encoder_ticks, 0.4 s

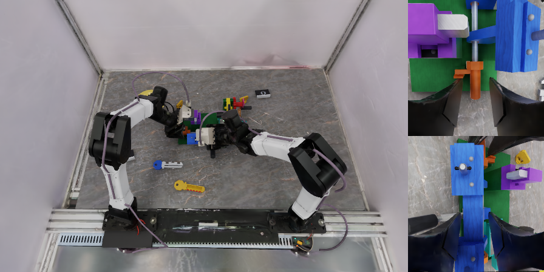R joints 39 99 52 7 -20 -55, 324 5 75, 33 72 -60, 86 2 51, 46. L joints -13 114 77 -41 43 70, 363 129 42, -1 -70 -71, -100 -3 4, 42. Camera -160 0 962, 48 4 -88, 2 -100 -3
2494,3175,2641,2128,1821,1418,46,1900,3346,2919,1587,2533,2846,42

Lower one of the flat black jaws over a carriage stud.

2452,3054,2655,1996,1788,1448,46,1931,3302,2977,1466,2510,2825,86
